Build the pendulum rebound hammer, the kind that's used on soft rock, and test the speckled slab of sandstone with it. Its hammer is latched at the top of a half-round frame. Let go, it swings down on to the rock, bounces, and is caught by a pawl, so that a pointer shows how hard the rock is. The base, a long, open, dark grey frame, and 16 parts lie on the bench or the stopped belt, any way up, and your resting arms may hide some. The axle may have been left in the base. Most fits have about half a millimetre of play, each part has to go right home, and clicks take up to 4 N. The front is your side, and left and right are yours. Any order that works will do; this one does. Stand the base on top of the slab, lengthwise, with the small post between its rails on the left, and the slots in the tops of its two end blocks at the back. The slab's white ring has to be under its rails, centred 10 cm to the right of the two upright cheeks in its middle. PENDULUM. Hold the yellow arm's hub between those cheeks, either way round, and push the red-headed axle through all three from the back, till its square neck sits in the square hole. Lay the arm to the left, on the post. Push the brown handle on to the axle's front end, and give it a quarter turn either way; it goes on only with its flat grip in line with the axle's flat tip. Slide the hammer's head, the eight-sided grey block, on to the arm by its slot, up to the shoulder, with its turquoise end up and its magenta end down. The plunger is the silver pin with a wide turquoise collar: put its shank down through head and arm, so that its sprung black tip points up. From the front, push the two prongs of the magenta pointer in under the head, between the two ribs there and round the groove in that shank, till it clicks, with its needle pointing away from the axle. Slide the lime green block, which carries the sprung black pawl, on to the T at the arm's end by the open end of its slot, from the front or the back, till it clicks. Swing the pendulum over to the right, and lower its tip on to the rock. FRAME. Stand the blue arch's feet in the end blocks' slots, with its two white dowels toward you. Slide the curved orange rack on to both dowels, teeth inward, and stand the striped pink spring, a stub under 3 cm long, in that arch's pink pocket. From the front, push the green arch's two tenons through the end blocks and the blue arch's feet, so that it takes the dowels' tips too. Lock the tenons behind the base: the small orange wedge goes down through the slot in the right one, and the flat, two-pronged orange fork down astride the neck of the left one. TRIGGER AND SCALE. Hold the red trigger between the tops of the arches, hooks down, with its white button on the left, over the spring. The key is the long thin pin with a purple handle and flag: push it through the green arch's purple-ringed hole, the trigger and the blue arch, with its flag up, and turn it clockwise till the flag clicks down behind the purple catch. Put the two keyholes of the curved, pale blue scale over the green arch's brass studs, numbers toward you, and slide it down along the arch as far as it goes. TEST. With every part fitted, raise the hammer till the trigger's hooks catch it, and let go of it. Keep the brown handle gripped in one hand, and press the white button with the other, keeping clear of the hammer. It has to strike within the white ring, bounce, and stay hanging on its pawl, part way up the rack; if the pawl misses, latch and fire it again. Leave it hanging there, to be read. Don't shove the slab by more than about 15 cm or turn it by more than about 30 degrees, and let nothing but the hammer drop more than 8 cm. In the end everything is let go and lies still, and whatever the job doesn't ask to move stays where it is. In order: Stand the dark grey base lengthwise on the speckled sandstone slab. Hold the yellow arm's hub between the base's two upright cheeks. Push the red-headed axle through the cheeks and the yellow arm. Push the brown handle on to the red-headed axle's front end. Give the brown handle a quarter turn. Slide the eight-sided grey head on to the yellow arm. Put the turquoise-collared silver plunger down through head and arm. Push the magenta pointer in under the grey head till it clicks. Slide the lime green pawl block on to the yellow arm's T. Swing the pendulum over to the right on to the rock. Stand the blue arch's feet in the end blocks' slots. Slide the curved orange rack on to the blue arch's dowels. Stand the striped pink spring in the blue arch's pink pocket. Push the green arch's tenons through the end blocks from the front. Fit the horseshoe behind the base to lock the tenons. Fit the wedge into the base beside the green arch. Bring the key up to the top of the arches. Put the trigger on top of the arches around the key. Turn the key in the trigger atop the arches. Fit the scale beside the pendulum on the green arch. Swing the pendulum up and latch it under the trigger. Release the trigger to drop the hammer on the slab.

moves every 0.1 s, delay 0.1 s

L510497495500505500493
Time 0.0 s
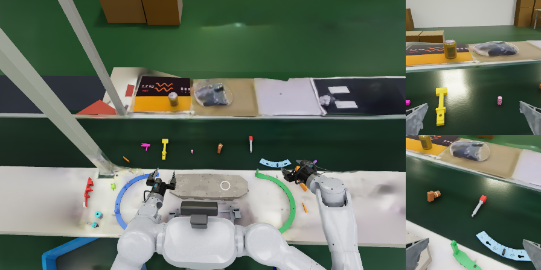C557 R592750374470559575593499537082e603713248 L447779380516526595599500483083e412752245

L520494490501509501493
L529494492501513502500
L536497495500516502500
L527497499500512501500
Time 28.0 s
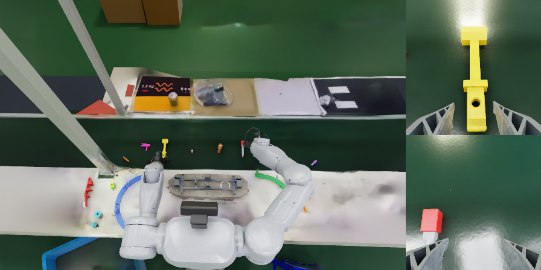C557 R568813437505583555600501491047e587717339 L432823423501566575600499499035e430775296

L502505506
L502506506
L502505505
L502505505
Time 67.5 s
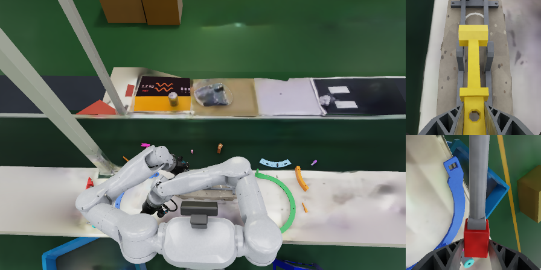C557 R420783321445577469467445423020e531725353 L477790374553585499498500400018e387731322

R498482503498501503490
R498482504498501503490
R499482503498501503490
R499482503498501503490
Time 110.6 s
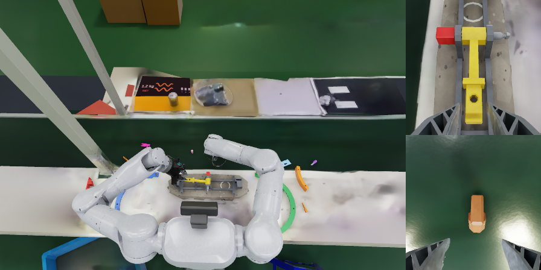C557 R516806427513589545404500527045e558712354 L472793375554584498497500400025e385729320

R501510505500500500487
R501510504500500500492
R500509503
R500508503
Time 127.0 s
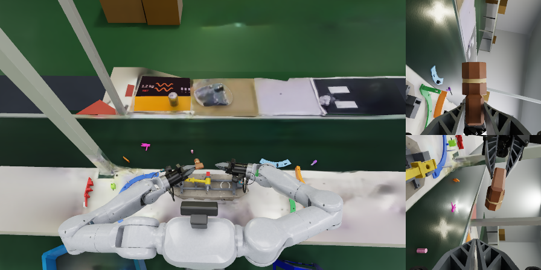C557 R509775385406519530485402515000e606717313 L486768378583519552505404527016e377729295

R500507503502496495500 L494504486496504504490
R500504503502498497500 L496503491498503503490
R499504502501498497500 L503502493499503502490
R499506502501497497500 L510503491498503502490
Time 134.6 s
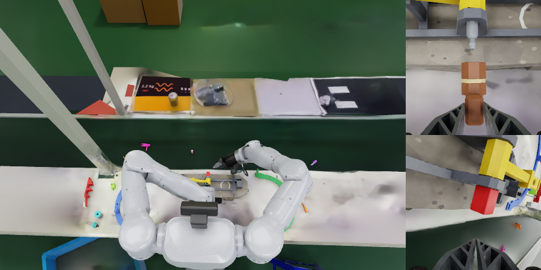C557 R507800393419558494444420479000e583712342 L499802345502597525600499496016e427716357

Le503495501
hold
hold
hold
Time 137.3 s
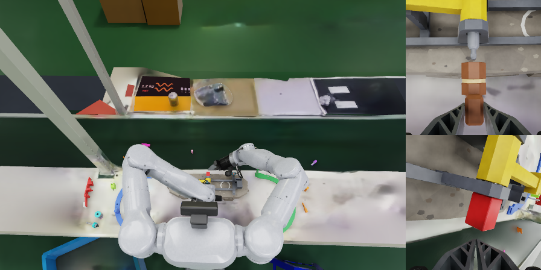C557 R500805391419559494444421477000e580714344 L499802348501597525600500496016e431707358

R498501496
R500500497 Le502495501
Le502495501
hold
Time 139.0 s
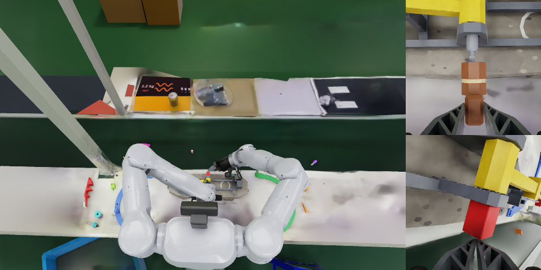C557 R499805390419559494444420477000e580714344 L499802349501597525600500496016e431706358

L500500505
L500500505
L500500506
L500500507
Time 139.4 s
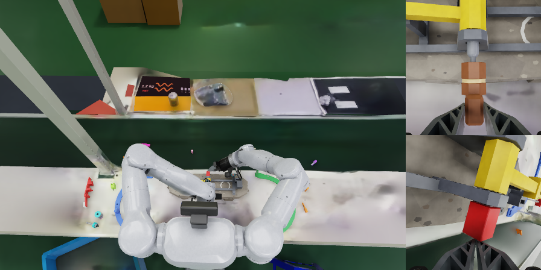C557 R499805390419559494444420477000e580714344 L499802351501597525600500496016e431705358

L500499507
L500499507
L501500507
L501500507
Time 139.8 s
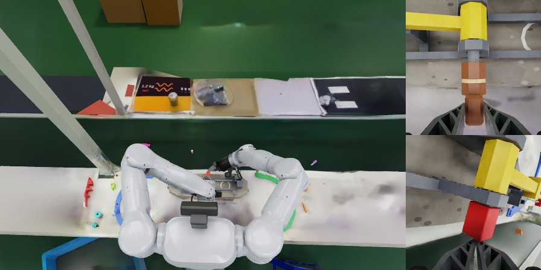C557 R499805390419559494444420477000e580714344 L499802353501597525600500496016e430705358

L501500507
L501500508
L501499507
L500499504e497505499
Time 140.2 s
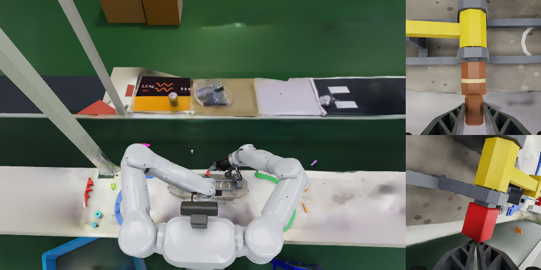C557 R499805390419559494444420477000e580714344 L499802355501597525600500496016e430705358

Le497505499
hold
hold
hold
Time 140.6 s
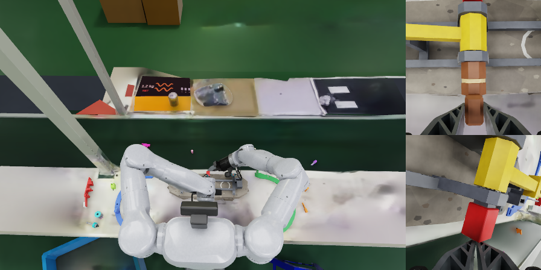C557 R499805390419559494444420477000e580714344 L499802355501597525600500496016e426706357

L500500501500500493490
L499500501500500485490
L497500501500500482490
L497500501499500481490
L497500501499499481490e453513475
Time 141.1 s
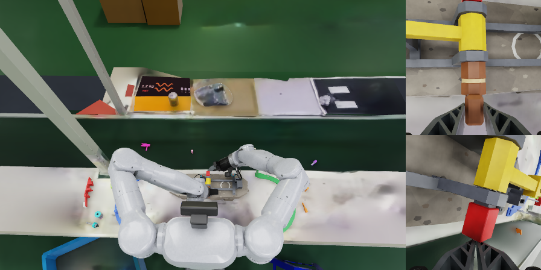C557 R499805390419559494444420477000e580714344 L499802355524594524597477495016e413708352

L497500501499498482490e455514472
L496501501499498482490
L495502501499499482490
L495503501499499483490
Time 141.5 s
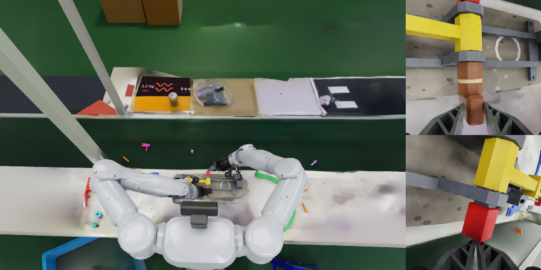C557 R499805390419559494444420477000e580714344 L499801355548584524587451495018e397713341

L495503501499498483490
L494504501499498483490
L494505501498499483490
L494506501498499483490
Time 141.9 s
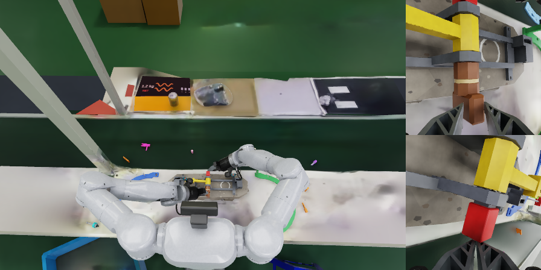C557 R499805390419559494444420477000e580714344 L498801355569569523571430496018e388716331

L494507501498499483490e489514480
L493507501498498484490e492515483
L493508501498498484490
L494509501499499484490
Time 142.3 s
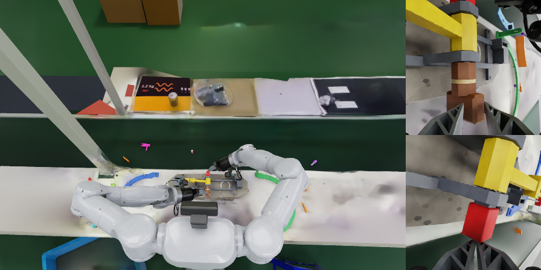C557 R499805390419559494444420477000e580714344 L498801355585548522550414497015e385721325

L495509501499499484486
L495510501498499485487
L495511501498499485488
L496511501498499485488
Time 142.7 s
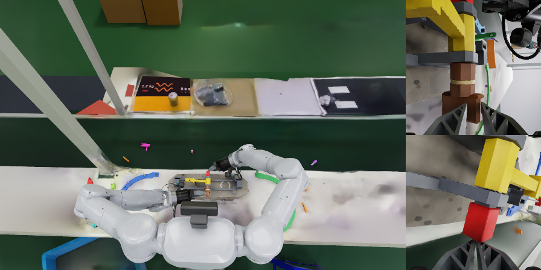C557 R499805390419559494444420477000e580714344 L497801355594525522526403497012e387727325

L497512501498499485490
L497513500498499485490
L498513500498499485490e518533498
L500500500500500500500
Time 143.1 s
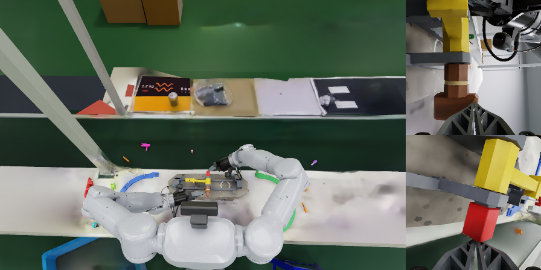C557 R499805390419559494444420477000e580714344 L496800357598501522502400497000e390733326

L500500500500500500500
L499483507502500492500
L499504501
hold
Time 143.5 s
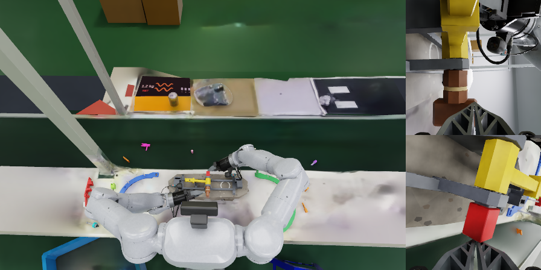C557 R499805390419559494444420477000e580714344 L496800357598501522502400497000e391736325

hold
hold
R500499501 L496496499
R501499502 L491492499
R502498503 L488490500
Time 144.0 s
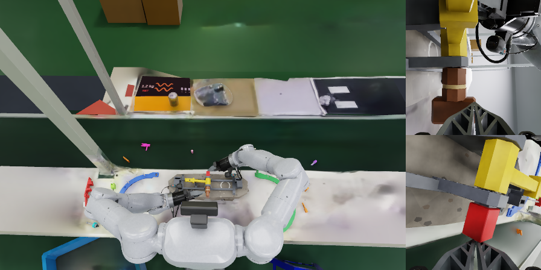C557 R499805389419559494444420477000e580714344 L494798357598501522502400498000e390735324

R503498504 L488491499
R504497504 L488490500
R506496505 L489489501
R507495505 L489489502
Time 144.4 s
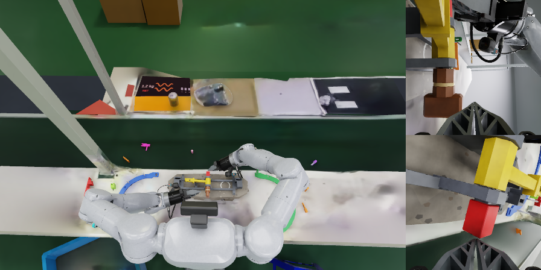C557 R500804390419558493444420477000e580713344 L490794357598501522501400498000e387731322

R508496505 L489489501
R508496505 L489489501
R508496505 L489489502
R508496504 L491491502
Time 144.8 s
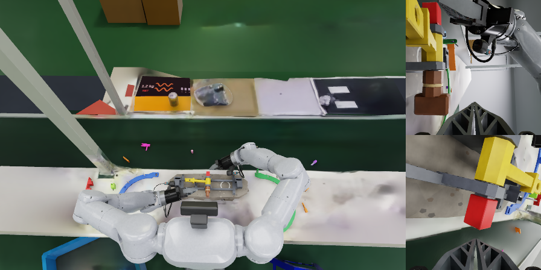C557 R502802391419559493444420477000e581712344 L486790357598501522501400498000e384727320

R508496504 L489493502
R508495504 L487494501
R508495505 L486494502
R508495505 L486494502
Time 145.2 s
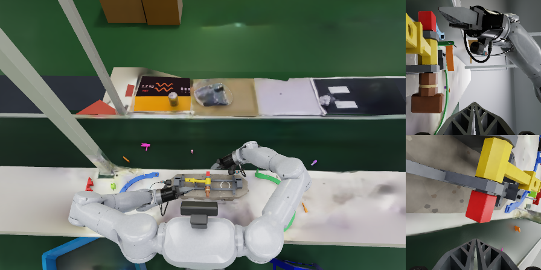C557 R504801392419558493444420477000e582712343 L481787358598501522502400498000e381725317

R508496505 L486494502e493495488
R508496505 L486495502e493495488
R508496504 L487496503
R506496502500501499500 L487496503
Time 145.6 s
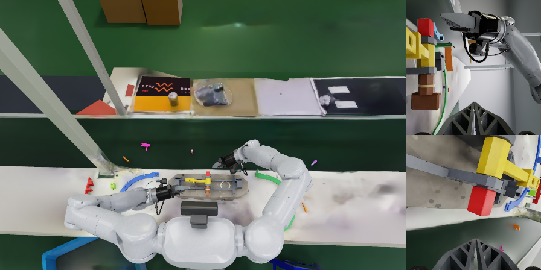C557 R506799393419559493444420477000e582711343 L476785358598501521501400498000e379723313

R504497500500501498500 L486495503
R503497499500501497500 L485495504
R503496499 L485495504
R503495499499500498500 L485495504
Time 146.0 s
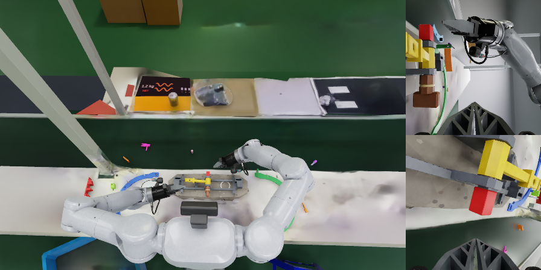C557 R507799392421561494441422478000e583709342 L471783359598501521501400498000e378721311

R503496498499501497500e500490501 L485495504
R503497499 L487496503
R501497497500500496540 L486497503
R500497497499501495540 L485499503
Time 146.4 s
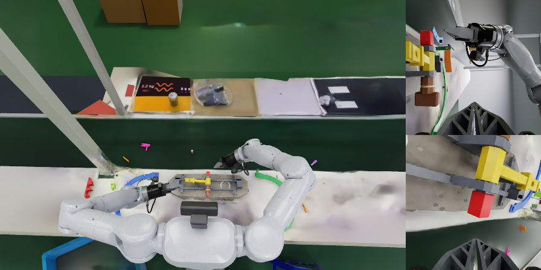C557 R508798391424565493438425479010e584706342 L466782360598501521501400498000e377719309

R499495495499501495536 L484500504
R500496495499501495516 L485500504
R500496495499501495505 L484500504
R500496496499501495500 L484500503
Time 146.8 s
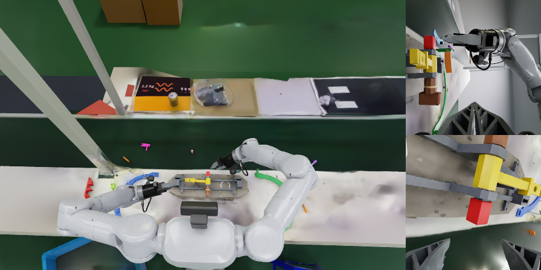C557 R507797389429570493432429482045e584702342 L460781361598501521501400498000e376718308

R500497496499501496500 L487501503
R499497494499501495500 L489505502
R498497491499501493500 L489508502
R496495490499502492500e495480501 L489511501
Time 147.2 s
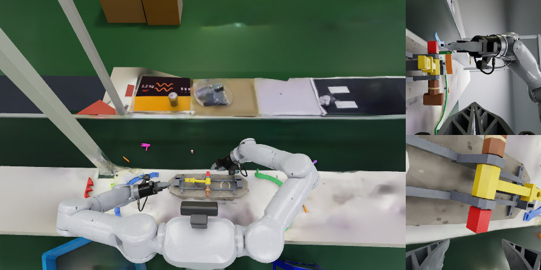C557 R507797386435576493426435485045e584698342 L455783362598501522501400497000e376718308

R495495489499502492500e493480502 L489511501
R495495488499501491500 L493508500
R494495488499501491500 L498504499
R494494488499501490500
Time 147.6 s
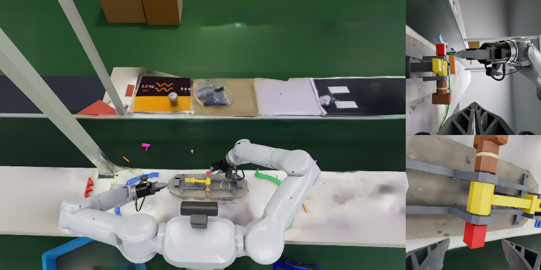C557 R505795381445583493418444489045e581692342 L452785363598501522502400497000e377719310

R496495490500501492500
R495495490500501493500
R496497488499502491500
R494496487499502490500
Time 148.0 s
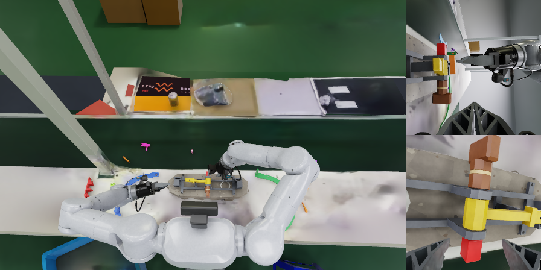C557 R504794376455589493411455492045e578686343 L452785362598501522502400497000e377720309

R495496490500501492500 Le499502495
R495496490500501493500 Le499502495
R496496489500502491500
R495496488499501490500
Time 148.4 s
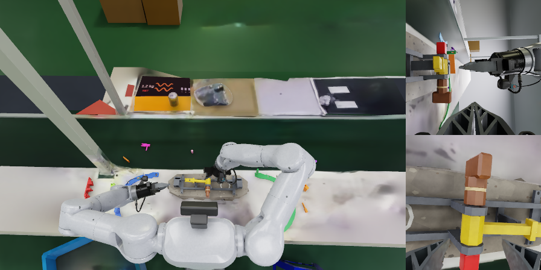C557 R502793371467594493406466496045e572681344 L452786362598501522501400498000e377720309

R494496490500501493500
R494496492501501493500
R496496490500501493500
R494496491500501493500
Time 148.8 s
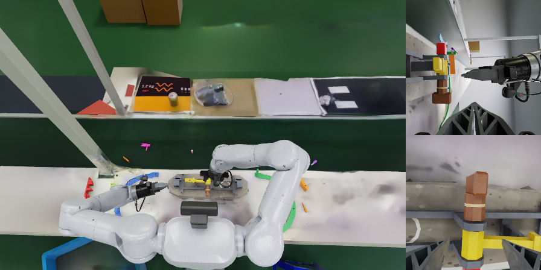C557 R501792367477597493403477498045e566677346 L452785362598501522502400497000e377720309

R495497492500501494500
R495497493500501494500
R497498497500501497500
R497499497501500497500
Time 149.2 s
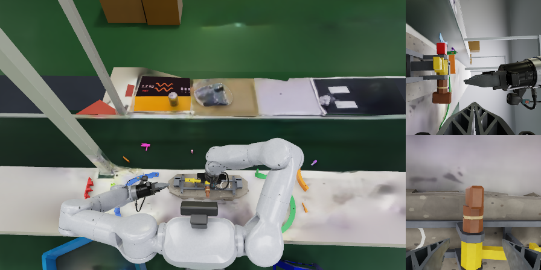C557 R500792364484598492401484500045e561675347 L452785362598501522502400498000e377720309

R498500496501501495500
R497500494500501494500
R497500495500501495500
R497500497501501496500
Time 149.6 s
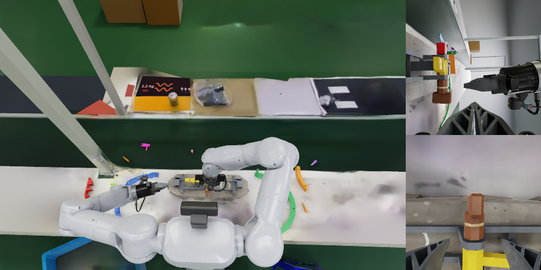C557 R499792362492599493400492502045e557674347 L452785362598501522502400498000e377720308

R497499498501501496500
R497499497500501496500
R497501499500501497500
R498503500
